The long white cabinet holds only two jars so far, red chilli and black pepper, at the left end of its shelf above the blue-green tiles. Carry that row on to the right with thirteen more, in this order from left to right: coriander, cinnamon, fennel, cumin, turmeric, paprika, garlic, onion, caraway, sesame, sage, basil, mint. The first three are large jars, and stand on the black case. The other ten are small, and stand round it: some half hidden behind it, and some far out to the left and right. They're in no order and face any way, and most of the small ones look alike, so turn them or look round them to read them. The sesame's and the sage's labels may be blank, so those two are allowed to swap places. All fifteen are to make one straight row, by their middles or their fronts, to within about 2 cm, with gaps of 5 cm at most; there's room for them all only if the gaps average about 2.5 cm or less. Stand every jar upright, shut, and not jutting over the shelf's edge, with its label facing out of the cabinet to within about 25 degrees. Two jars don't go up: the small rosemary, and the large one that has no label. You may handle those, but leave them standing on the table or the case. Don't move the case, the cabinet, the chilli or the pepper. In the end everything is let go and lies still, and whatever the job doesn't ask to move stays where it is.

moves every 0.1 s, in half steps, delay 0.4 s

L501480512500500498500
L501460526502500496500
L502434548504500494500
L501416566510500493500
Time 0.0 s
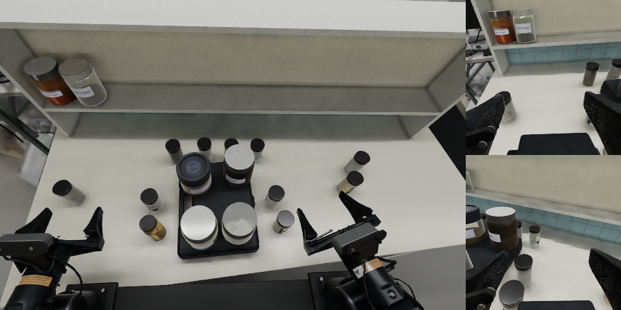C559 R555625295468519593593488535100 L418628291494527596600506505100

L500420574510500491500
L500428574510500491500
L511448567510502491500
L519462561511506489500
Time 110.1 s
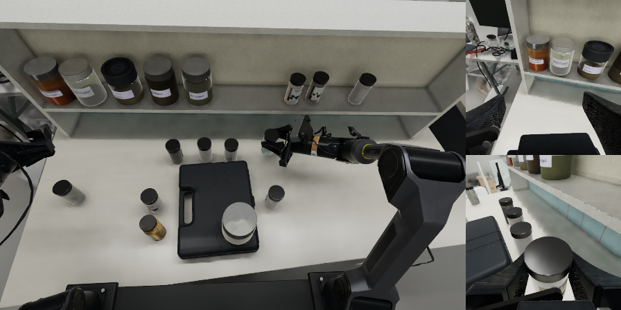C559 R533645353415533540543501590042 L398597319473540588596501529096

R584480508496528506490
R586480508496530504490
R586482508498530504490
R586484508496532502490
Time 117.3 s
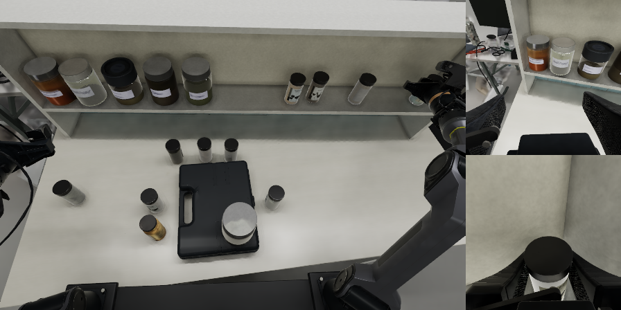C559 R656620389539533586591500459050 L398597319473540588596501529097

R500492500
R491484482 L514512491494508504474
R484474463 L531526484488516505474
R475466443498500500500 L547540474480524507486
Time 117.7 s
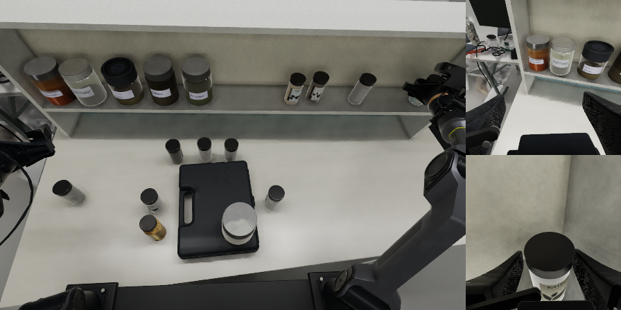C559 R656621389539534586591500459060 L398597319473540588596501529097

R471462432 L558552469476526507500
R466464428 L562556465476528507500
R464468426498498502500 L560558463476530507500
R453474432 L558558461476532507500
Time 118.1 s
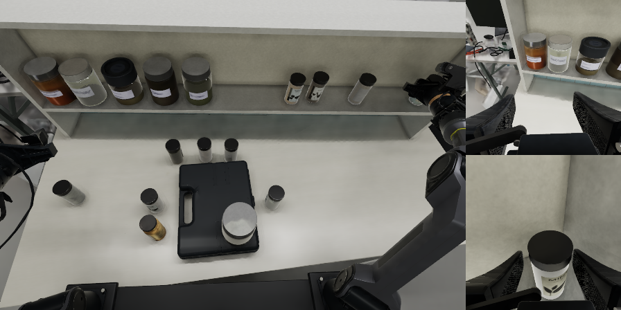C559 R654619386539534586591500458060 L400599318476542587597504525072

R443476439 L560558461474534507500
R433482447500496500540 L562556459476534505500
R428486450500496500540 L560558457476534507500
R422488456498496498526 L558558455476534505500
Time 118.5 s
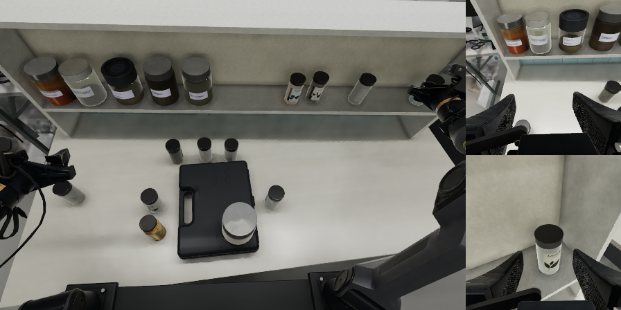C559 R649612375540535585591499458060 L409607312487552584599510509071

R422490456498496498508 L558558455476536505500
R426490454 L558556453476536505500
R426492452 L558556453476538505500
R426492452498498500500 L557558451476538503500
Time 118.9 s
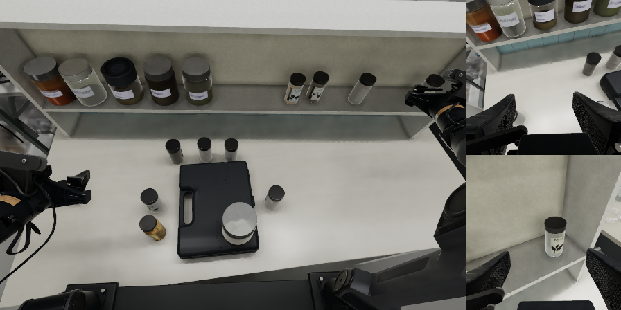C559 R641609366539535585591500458092 L417614307499561579599513491071

R426492452 L555558451476538503500
R426492452498496500500 L557558449476540501500
R426494452498494500500 L557556449476540501500
R426494452498492500500 L555556447476542501500
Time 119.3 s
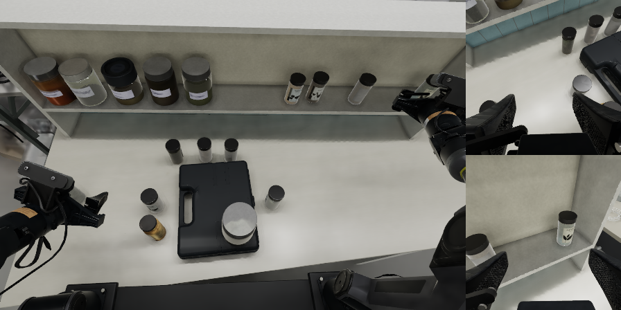C559 R627606358538535585592498460099 L427624299512572569594514468071

R426494452496492500500 L553556447476542501500
R426494450496492500500 L551560450474540501500
R429494448496492502500 L552562453474538499500
R431496446496490504500 L554562471480532495500
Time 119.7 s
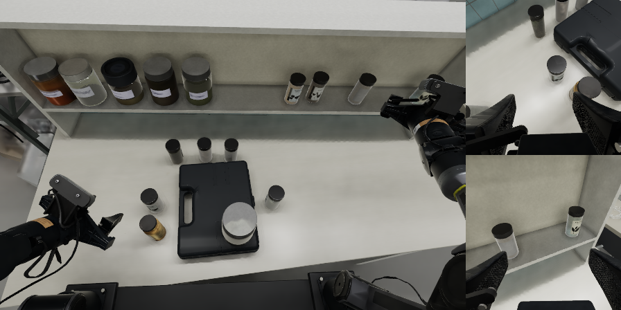C559 R615603350536536586592498462099 L435632292524579556584512448071

R433496447496488504500 L557562487484526491500
R437498449496486504500 L538542500492514494500
R444498455496486504500 L522520503496506496500
R452500464496486504500 L508508500
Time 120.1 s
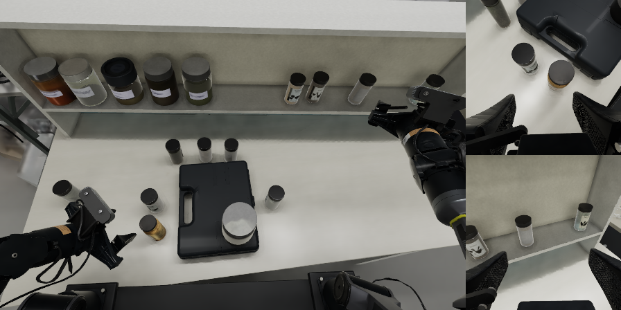C559 R603600343533536587594497466099 L443641284534585540571505430071

R469504476498490502500 L504506498
R475506481498492502500 L504506498
R477504481498492502500 L504506498
R477504481498494500500 L502504498
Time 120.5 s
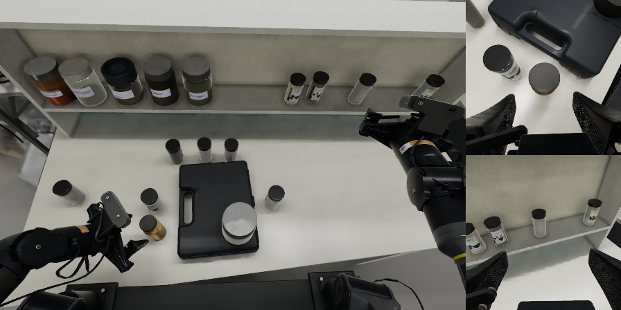C559 R594598335526538589596499472099 L448647284539585534564501423071

R479504483498494500500
R483504485498494502500
R487504487
R485504487
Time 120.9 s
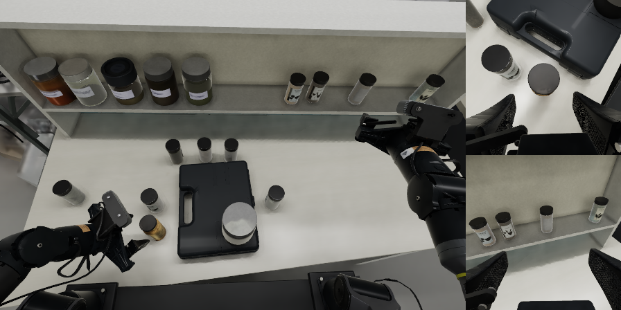C559 R590597332522539589597500476099 L449647284540585533564500424071

R487504487500496502500
R492504492
R496506496
R498506498
